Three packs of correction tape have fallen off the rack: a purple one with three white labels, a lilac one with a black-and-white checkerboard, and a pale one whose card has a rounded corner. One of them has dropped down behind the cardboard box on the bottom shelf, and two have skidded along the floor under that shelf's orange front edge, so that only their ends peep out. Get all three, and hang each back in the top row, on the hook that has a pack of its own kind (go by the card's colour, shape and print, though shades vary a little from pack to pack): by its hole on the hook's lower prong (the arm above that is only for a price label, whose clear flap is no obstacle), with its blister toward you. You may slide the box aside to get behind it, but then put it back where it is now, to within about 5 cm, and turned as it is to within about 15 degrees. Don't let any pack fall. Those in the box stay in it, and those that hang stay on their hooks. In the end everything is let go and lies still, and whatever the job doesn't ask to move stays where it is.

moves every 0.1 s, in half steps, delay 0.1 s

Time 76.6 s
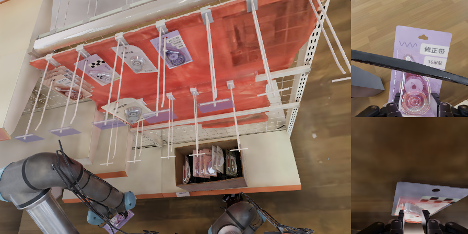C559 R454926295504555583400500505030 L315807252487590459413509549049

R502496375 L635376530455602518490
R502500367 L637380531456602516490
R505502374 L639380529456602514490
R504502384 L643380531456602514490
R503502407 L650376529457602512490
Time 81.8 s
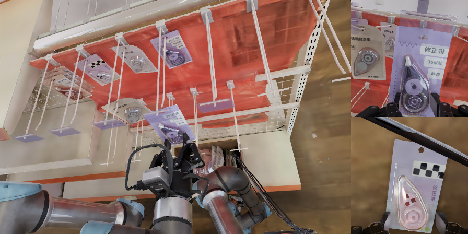C559 R453928277500598519400498509052 L452637295490539591598487516049

R500504500500500500460 L497508530
R500502500500500500460 L498510529
R502486494500500500460 L498510527
R502476488500500500460 L498510527
R501452475 L498510527
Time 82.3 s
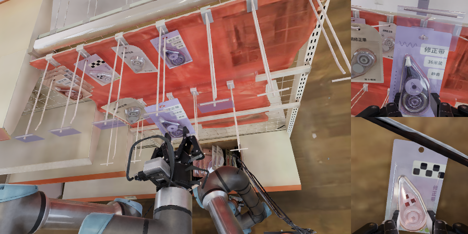C559 R454928276500598519400498509045 L452638299490539591598487516049

R499432470 L498510527
R498414460 L498510527
R499402454 L499510525
R499420462 L499510525
R499442475 L499508525
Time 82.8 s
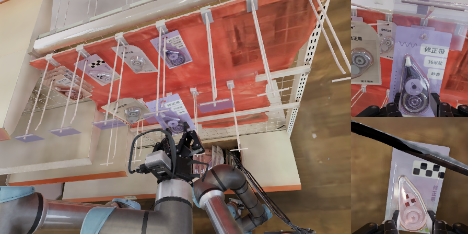C559 R454917270500598519400498509045 L451640303490539591598487516049

R500466487 L499506525
R499482496 L498504527
R498490499 L498504527
R498494501 L498504527
R497496503 L498502520
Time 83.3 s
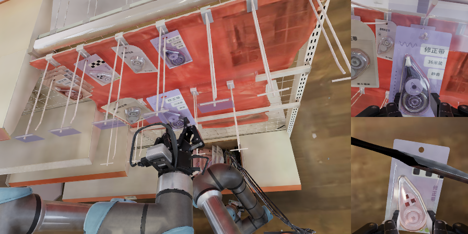C559 R454913268500598519400498509045 L451640307490539591598487516049

L498502514
L500502508
L501502504
hold
hold
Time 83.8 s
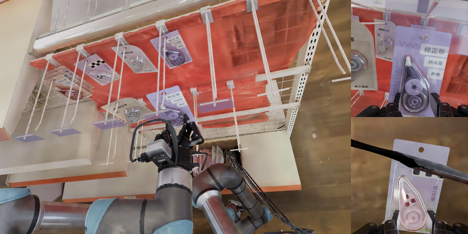C559 R454913269500598519400498509045 L451640308490539591598487516049

hold
hold
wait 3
L498500499500500500525
L498502499500500500525
L498502499500500500525
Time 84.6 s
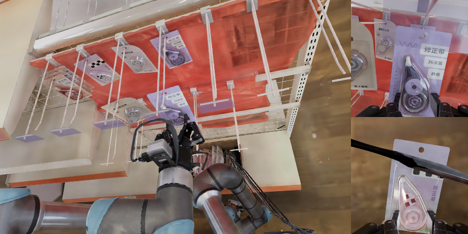C559 R453913269500598519400498509045 L451641308490539591598487517049

L498502499500500500525
L501500484500500500518
L503500470
L510500440
L513498416
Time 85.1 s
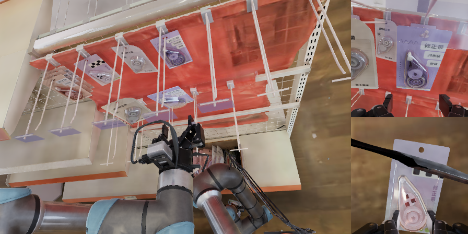C559 R454913269500598519400498509045 L451641305490539591598487517074

L484500414492496500500
L454500417483492501500
R497470489500486494490 L398502442472486502500
R496442480500474487490 L352502464462480501500
R480404469498450479490 L320502479458474500500
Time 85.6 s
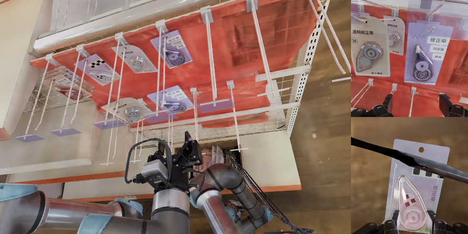C559 R454911267501598519400500507045 L445641295486546588597489521074

R464376460497430474490 L300504490457472497500
R447364455497414470490 L292504492458470494500
R435358453495402469490 L286506490459468492500
R426362455493396467490 L285506487460466488500
R421368457493394467490 L284506483462466487500
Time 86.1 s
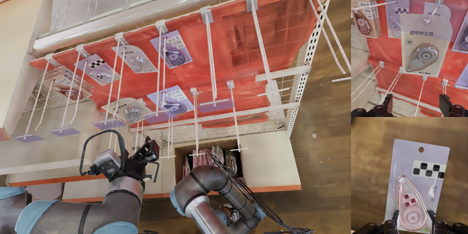C559 R447893261507598519406513467045 L414642294475564572592493538074

R418372461493392467490 L285504479465464485500
R415376464491392466490 L286504475469464484500
R410366467486392469490 L286502469474462484500
R403358469482392470490 L288502463477462485500
R397340475474394475490 L288500455481460486500
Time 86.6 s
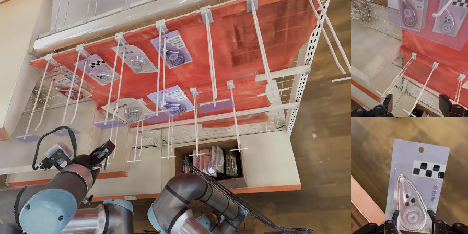C559 R435874256514597519442524422045 L382643291468577555583494556074

R393326482466396481490 L290498449484460489500
R392312497464400489490 L292496442488460492500
R393302508463404497490 L294496436489460495500
R402294521474408503490 L304494430495460496500
R409288531483412507490 L313494427496462499500
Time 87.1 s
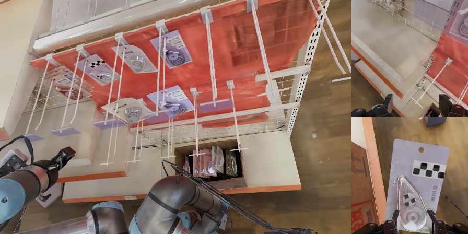C559 R417844255512599509496509401045 L347643282461582541568496574074

R418284538498414508490 L335494429500464500500
R425282540508416507490 L357494434501468502500
R429280541520418504490 L400496451501478502500
R432278538529418500490 L435498468501486502500
R435276535538420499490 L464498481502492501500
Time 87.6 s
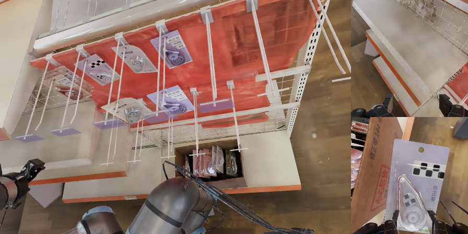C559 R407816261505599515534512407045 L329642274455582535557496582074

R438274532543420496490 L482498490
R444272525548424494490 L491498495
R448270520550426492490
R455268511553430491490
R460266507553434489490
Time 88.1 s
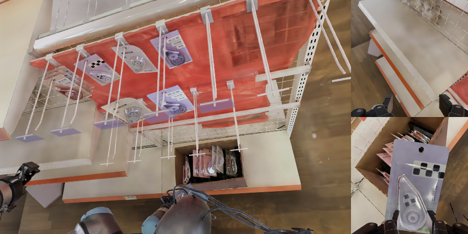C559 R397779265496591540570532436045 L326642272454582535555495583074

R466264500553440485490
R472264496553446483490
R477262493550452480490
R477262493548458479490
R478262496545460476490
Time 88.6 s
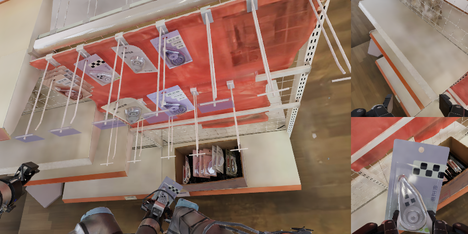C559 R393744265489579561587537468045 L326642272454582535555495583074

R477262499545462474490
R477262506545464470490
R478260512545466468490
R478260518544468465490
R478260525544472463490
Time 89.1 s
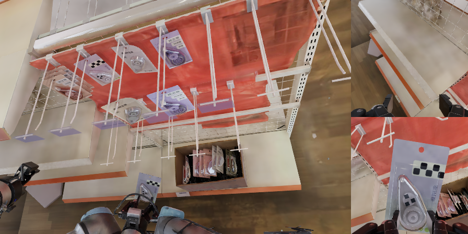C559 R390709266488565575596527493045 L326642272454582535555495583074

R479262529543474463490
R481262534541478462490
R484264539539480462490
R487264542537482461490
R491274552532486462490
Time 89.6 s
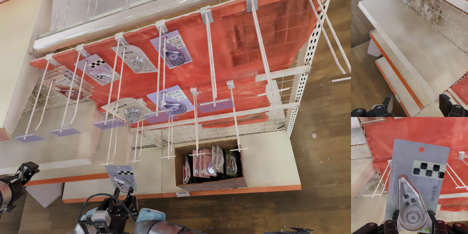C559 R386675272490550586599507508045 L326642272454582535555495583074

R494286561530488463490
R497318572524494468490
R499348579521496471490
R500394563515498479490
R499434544508500486490
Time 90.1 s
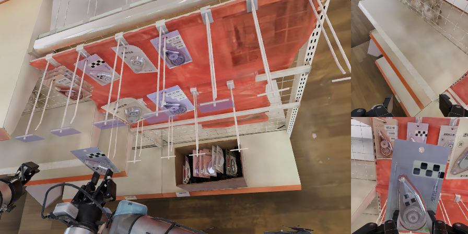C559 R386651281493541591599490512045 L326642272454582535555495583074

R501462525504500493490
R500480513
R500490506
R501494504
R499496502
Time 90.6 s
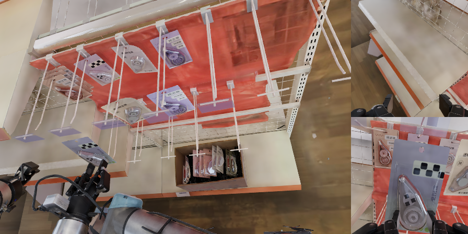C559 R386646284494539592598487512045 L326642272454582535555495583074

hold
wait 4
R500488506501502498490
R499474516
R497460524
R497450530
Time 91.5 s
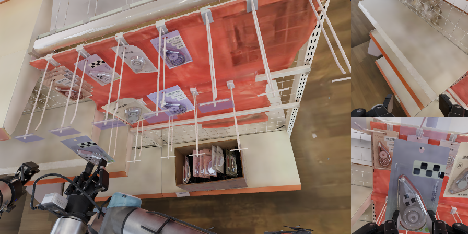C559 R385644285495539592598486511045 L326642272454582535555495583074

R498456535
R497466539
R497480539
R497492539
R498500535
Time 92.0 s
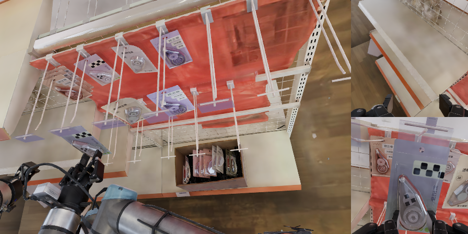C559 R385639290496539592598486511045 L326642272454582535555495583074

R498504533
R498508533
R498510533
R498512533
R498512533
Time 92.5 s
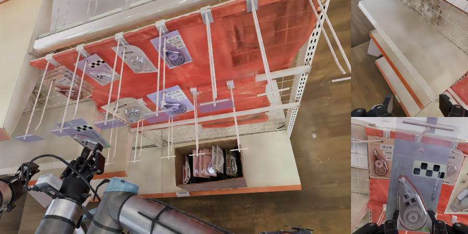C559 R385640296496539592598486511045 L326642272454582535555495583074

R498514535
R498514535
R497514537
R499512537
R499510539
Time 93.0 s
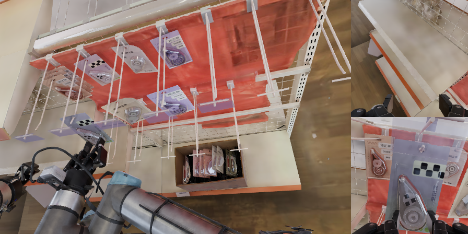C559 R385641301496539592598486511045 L326642272454582535555495583074

R499506539
R499504531
R498502520
R498500512
R498500506
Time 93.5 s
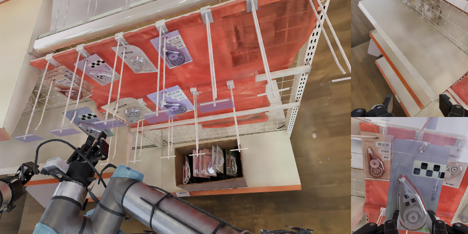C559 R384642305496539592598486511045 L326642272454582535555495583074

hold
hold
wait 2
R500500500500502500524
R500502500500502500524
R500502500500502500524
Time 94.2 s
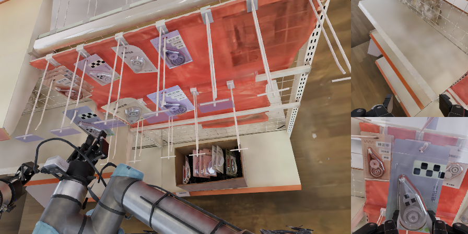C559 R384642306496539592598486510047 L326642272454582535555495583074

R502502501500502500524
R502502486500500500520
R502500471
R504500445
R507500421
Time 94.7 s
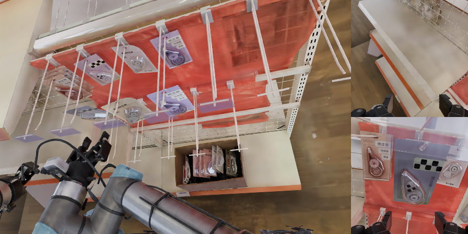C559 R384643303496539592598486510069 L326642272454582535555495583074

R511498395
R513498374
R513498372
R513498374
R511498407
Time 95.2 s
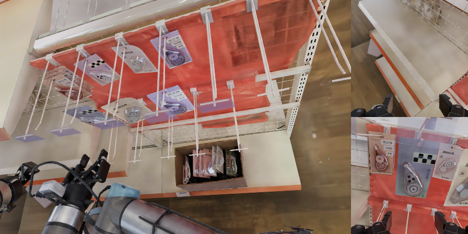C559 R386642287496539592598486510069 L326642272454582535555495583074

R508500438
R507500464
R503500482
R503500490
R501500496
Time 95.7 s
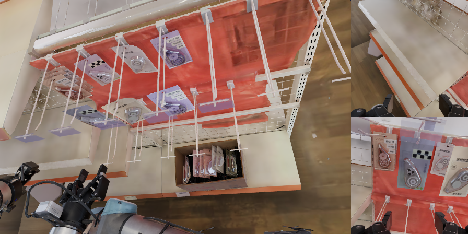C559 R386643280496539592598486510069 L326642272454582535555495583074

R502500499
R502498501
R500498500
R500500500
hold
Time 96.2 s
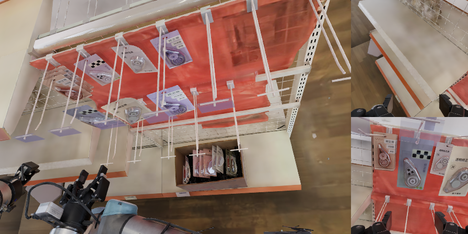C559 R387642279496539592598486510069 L326642272454582535555495583074

hold
hold
hold
hold
hold
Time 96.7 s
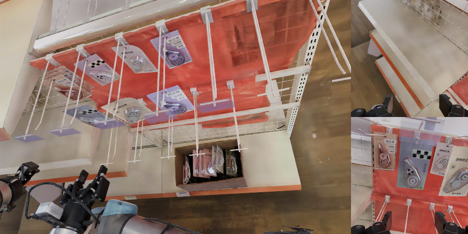C559 R387642279496539592598486510069 L326642272454582535555495583074

hold
hold
hold
hold
hold
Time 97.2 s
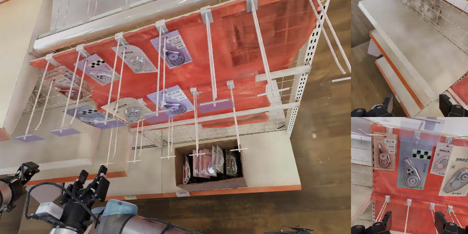C559 R387642279496539592598486510069 L326642272454582535555495583074

done
